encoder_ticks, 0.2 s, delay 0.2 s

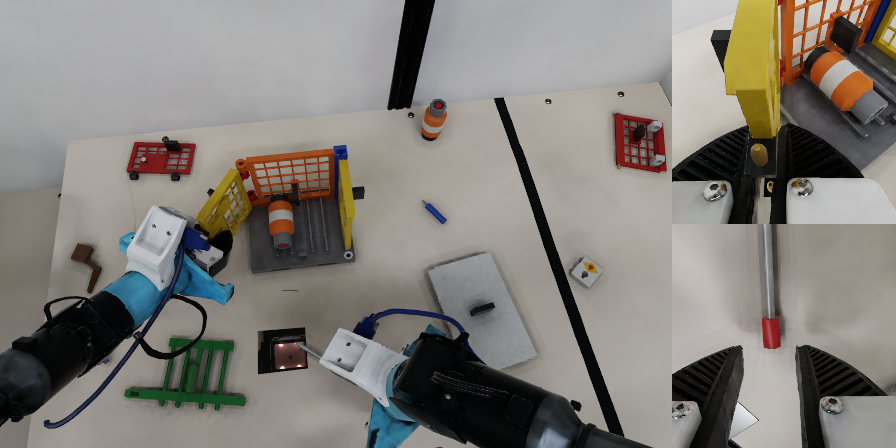R joints 50 84 -45 0 53 -2, 157 -100 44, 3 4 -100, 79 -62 0, 34. L joints -14 100 -41 48 -25 -33, 406 116 61, 67 -48 -57, -58 -82 1, 8. Camera 119 -21 686, 41 -5 -91, -13 -99 0
2612,2999,1534,2048,2654,2030,34,1890,3189,1582,2595,1761,1676,8

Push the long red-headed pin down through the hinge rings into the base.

2614,3029,1559,2048,2599,2032,32,1890,3189,1582,2595,1761,1676,0
